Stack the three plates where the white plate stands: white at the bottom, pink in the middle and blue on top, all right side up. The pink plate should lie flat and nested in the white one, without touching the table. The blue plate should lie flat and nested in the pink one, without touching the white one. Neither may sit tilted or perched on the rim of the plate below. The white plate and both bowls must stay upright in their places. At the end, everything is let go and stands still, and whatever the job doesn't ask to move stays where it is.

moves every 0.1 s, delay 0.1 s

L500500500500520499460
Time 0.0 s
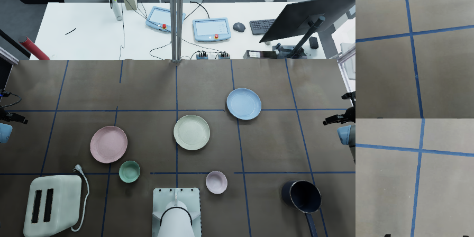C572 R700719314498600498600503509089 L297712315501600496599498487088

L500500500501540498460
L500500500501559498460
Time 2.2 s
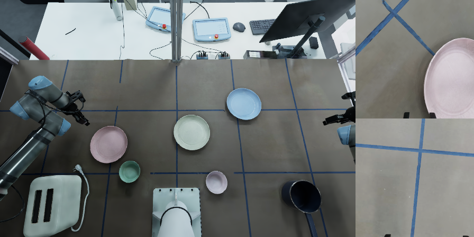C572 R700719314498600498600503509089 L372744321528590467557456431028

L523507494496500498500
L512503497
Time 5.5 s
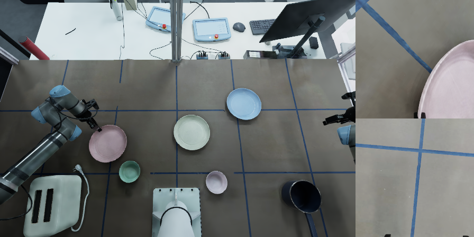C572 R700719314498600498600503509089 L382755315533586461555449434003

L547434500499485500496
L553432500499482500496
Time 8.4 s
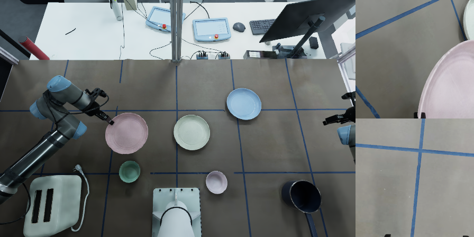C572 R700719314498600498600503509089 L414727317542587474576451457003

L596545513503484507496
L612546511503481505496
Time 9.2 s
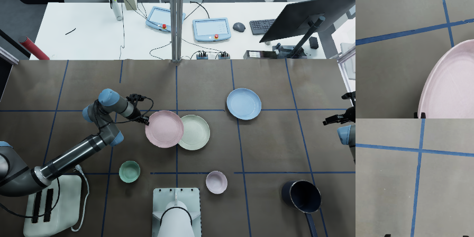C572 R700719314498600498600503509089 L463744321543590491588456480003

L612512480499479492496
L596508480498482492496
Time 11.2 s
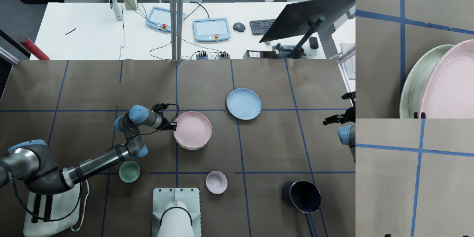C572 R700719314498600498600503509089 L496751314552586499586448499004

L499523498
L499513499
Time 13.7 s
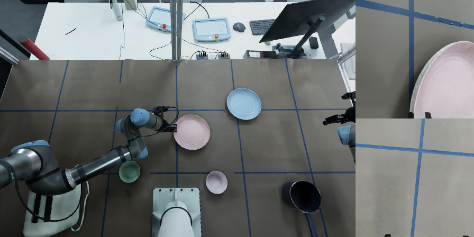C572 R700719314498600498600503509089 L496756314552586499586448499029

L488481500
L473465500500500500540
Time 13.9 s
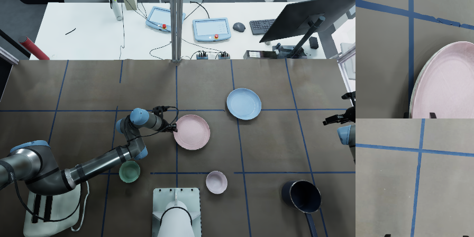C572 R700719314498600498600503509089 L495755314552586499586448499028

L460452500500500500540
L448441500500500500540
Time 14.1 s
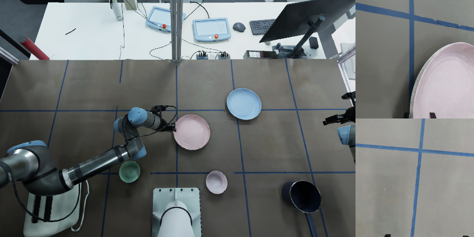C572 R700719314498600498600503509089 L492750314552586499586448499028

L441434500500500500540
L453448500500500500540
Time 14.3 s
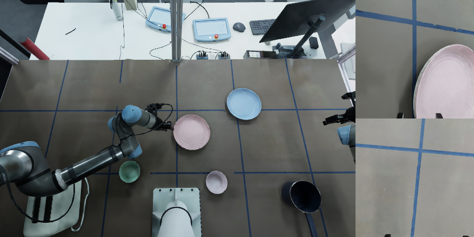C572 R700719314498600498600503509089 L485743314552586499586448499059

L451446500500500500529
L449444500500500500520
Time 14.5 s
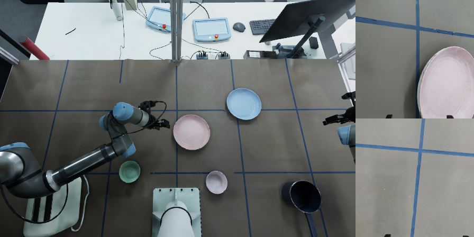C572 R700719314498600498600503509089 L479736314552586499586448499068

L460455500500500500520
L471468499500500500507
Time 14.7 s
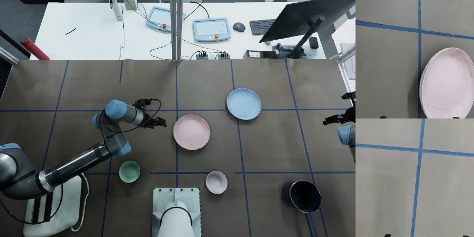C572 R700719314498600498600503509089 L473730314552586499586448499087

L483481499
L492491499
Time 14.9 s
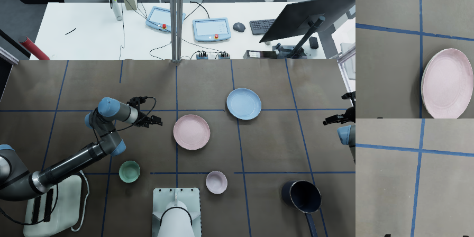C572 R700719314498600498600503509089 L470726314552586499586448499088

L496496500
L498498500
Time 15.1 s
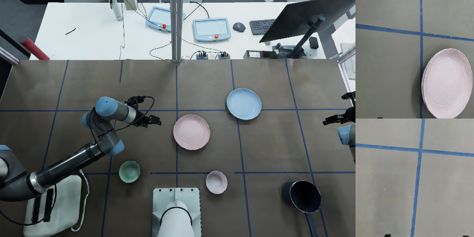C572 R700719314498600498600503509089 L469725314552586499586448499088

hold
hold
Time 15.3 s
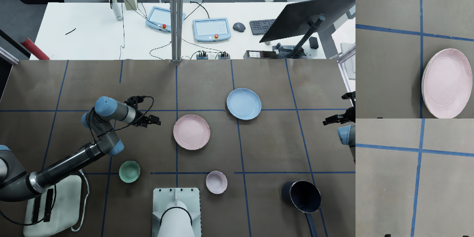C572 R700719314498600498600503509089 L469725314552586499586448499088

hold
hold
R500500500500513500460
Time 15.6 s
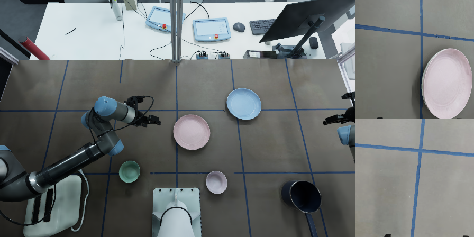C572 R700719314498600498600503509089 L469725314552586499586448499088

R500500500499525499460
R500500500499537499460
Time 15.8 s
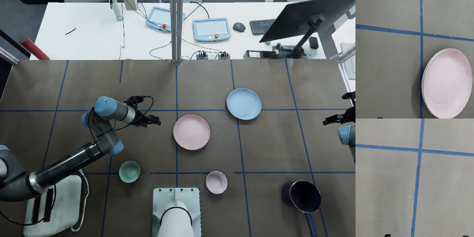C572 R700719314497600498600503504089 L469725314552586499586448499088

R500500500499545499490
R500500500499536499460
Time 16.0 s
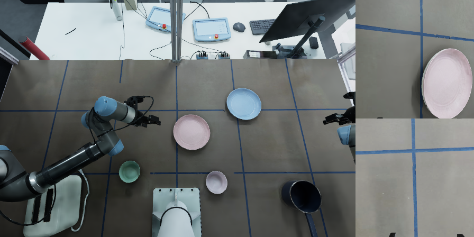C572 R701719314498600498599502487064 L469725314552586499586448499088

R499500501500526500465
R499500501500515500478
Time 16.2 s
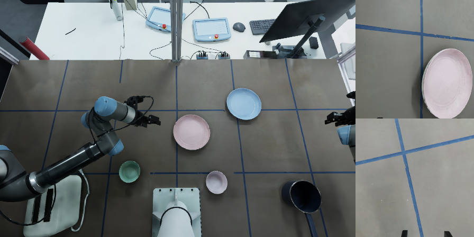C572 R701719314498600498596502471049 L469725314552586499586448499088

R499499501500507500479
R499499500500503500487
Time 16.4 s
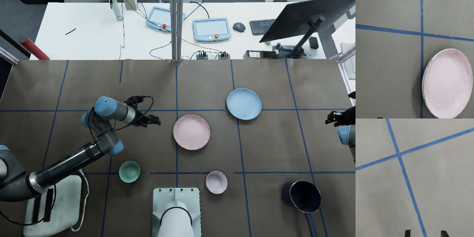C572 R700719314497600498594502467032 L469725314552586499586448499088

R500500500
hold
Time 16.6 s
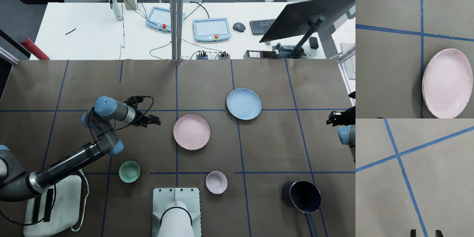C572 R700719314497600498594502466028 L469725314552586499586448499088

hold
R498500503
R495503510502500501500
R489508520503500501500
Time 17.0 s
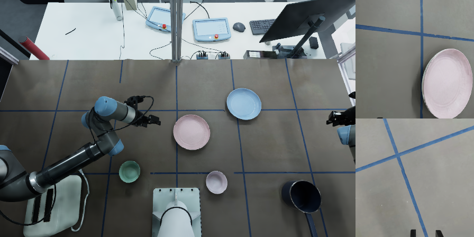C572 R700719315497600498594502466029 L469725314552586499586448499088

R481513532505501502500
R472519544507501504500
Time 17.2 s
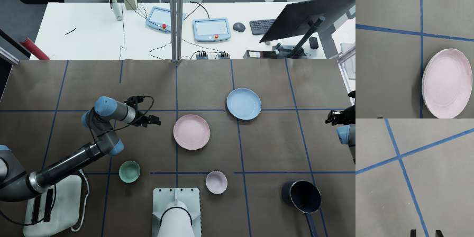C572 R699720317497600500594503466029 L469725314552586499586448499088

R461524553509501506500
R451528560510501508500
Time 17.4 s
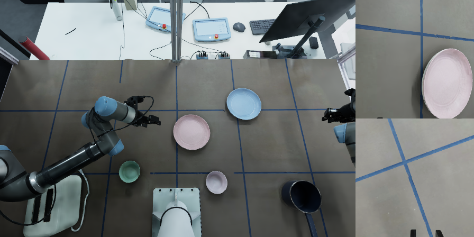C572 R696723323495600503594505465029 L469725314552586499586448499088

R441531562510500510500
R431533562510500512500
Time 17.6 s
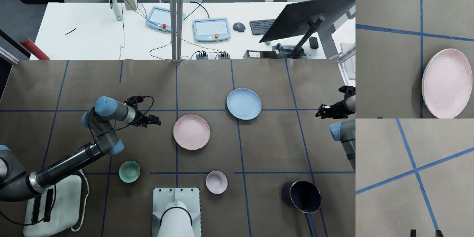C572 R690726330492599507593510465029 L469725314552586499586448499088

R423534558509500514500
R416534552508500516500
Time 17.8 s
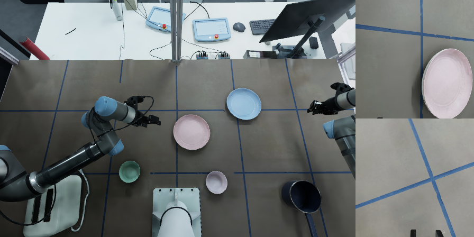C572 R681730338487599511593516466029 L469725314552586499586448499088

R412534544507500517500
R411532535505499518500
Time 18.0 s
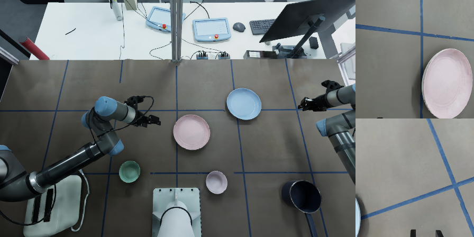C572 R671734344481597515591523467029 L469725314552586499586448499088

R412530526504499518500
R416527518502499518500
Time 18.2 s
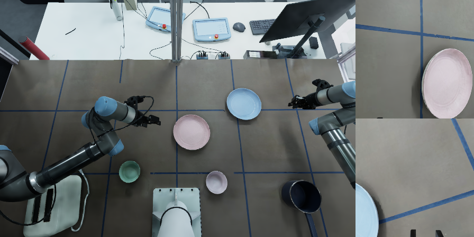C572 R661738349473595517589531468029 L469725314552586499586448499088

R424523510501499517500
R433519505500499515500
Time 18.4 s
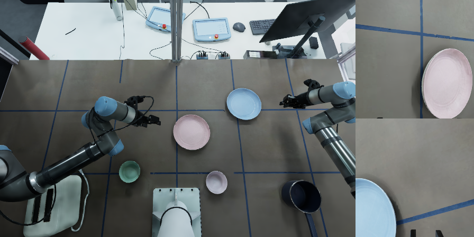C572 R651741351466592518587538468029 L469725314552586499586448499088

R446515501499498512500
R460511499499499509500
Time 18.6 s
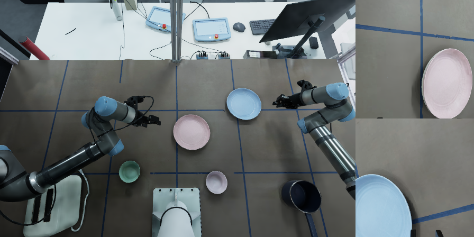C572 R643743351461590518585543469029 L469725314552586499586448499088

R474507498499499506500
R485504499499499503500
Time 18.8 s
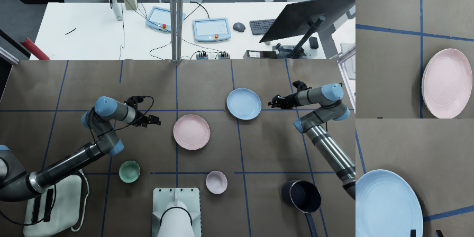C572 R638745351457589517583546469029 L469725314552586499586448499088

R492503499
R497502500
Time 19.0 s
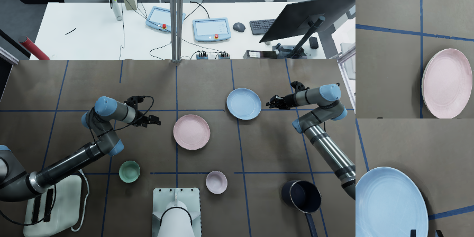C572 R637745351456588517583547469029 L469725314552586499586448499088

R498501500
hold
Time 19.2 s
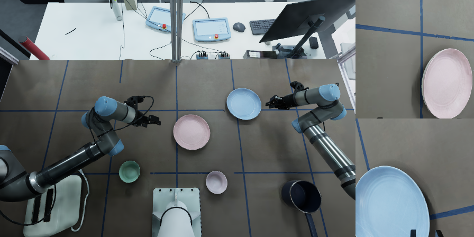C572 R637745351456588516583547469029 L469725314552586499586448499088

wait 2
R498506501
R494520503501500502500
R489536505501500503500
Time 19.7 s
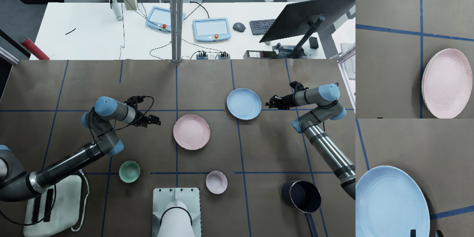C572 R636746351456588516583547469029 L469725314552586499586448499088

R483550505502500504500
R480555504502500505500
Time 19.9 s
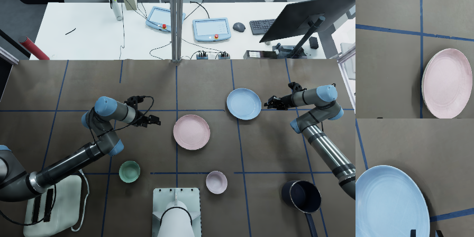C572 R635751352455588517582548470029 L469725314552586499586448499088

R481548502502500504500
R486534500501501503500
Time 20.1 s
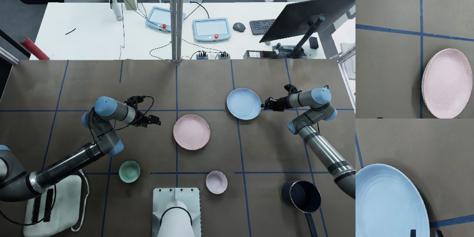C572 R632758352453587517581550470029 L469725314552586499586448499088

R491521500
R495511499
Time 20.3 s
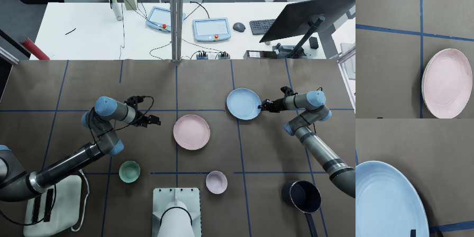C572 R631761352452586518581551470029 L469725314552586499586448499088

R498505500
R499502500
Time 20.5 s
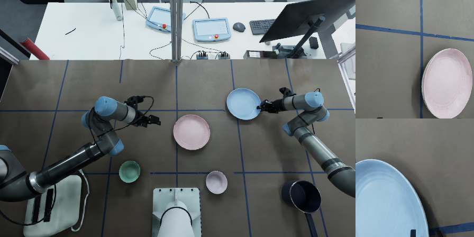C572 R630762352452586518580551470029 L469725314552586499586448499088

hold
hold
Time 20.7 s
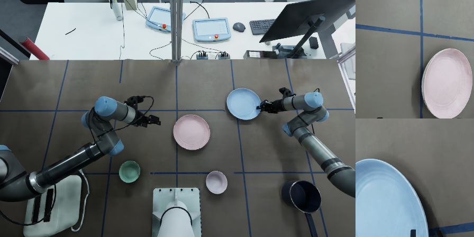C572 R630763352452586518580551470029 L469725314552586499586448499088

hold
R500500500500500500472
R500499500500500500472
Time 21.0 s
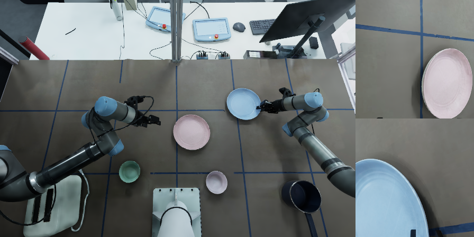C572 R630763352452586518580551470029 L469725314552586499586448499088

R500498500500500500472
R500498500
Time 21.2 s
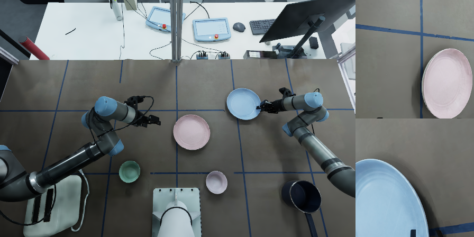C572 R630763352452586518580551470018 L469725314552586499586448499088

R500496500500500500482
R501495500
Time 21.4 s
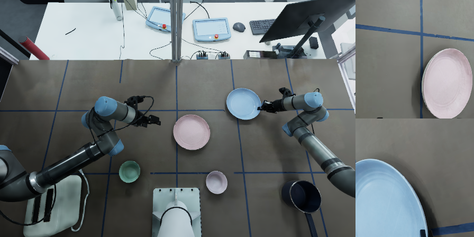C572 R630762352452586518580551470004 L469725314552586499586448499088

R498477499500497500500
R495460497500494500500
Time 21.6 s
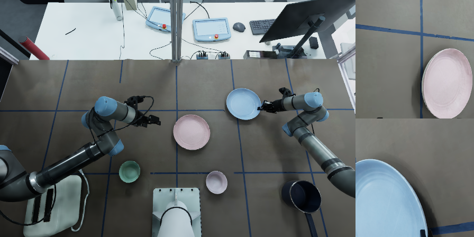C572 R630762352452586518580551470004 L469725314552586499586448499088

R484448493500489501497
R473442488500485501497
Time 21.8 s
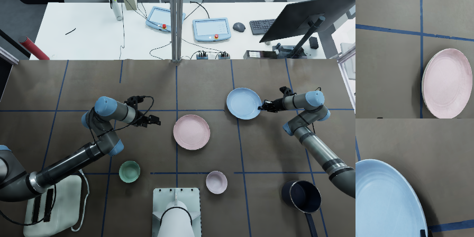C572 R629757352452586516581551472004 L469725314552586499586448499088

R476454489501487501497
R482467492501491500497
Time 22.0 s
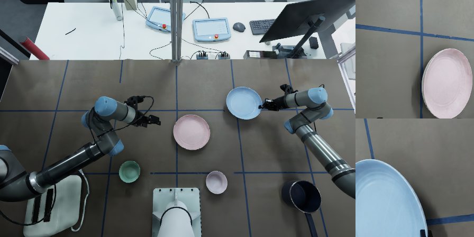C572 R625750350450586513583552477004 L469725314552586499586448499088

R490480495501495500497
R496489498
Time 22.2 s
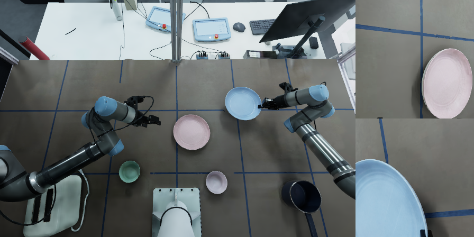C572 R623747349450586512583552480004 L469725314552586499586448499088

R499494499
R500497500
